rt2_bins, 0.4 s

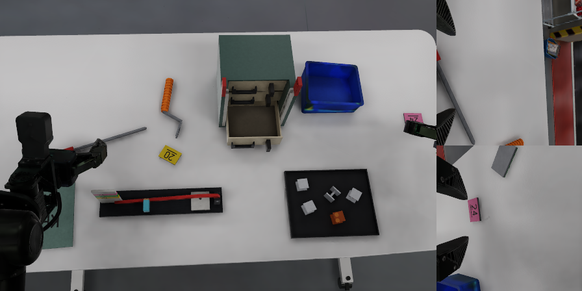R 552 -490 52, 56 1 -83, 9 99 7, 54. L 531 282 46, 75 -6 -66, -7 -100 0, 96. Camera 174 11 858, 38 -4 -92, -2 -100 4

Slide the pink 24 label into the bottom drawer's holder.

0 130 119 127 115 127 140 109 128 128 128 128 128 128 0
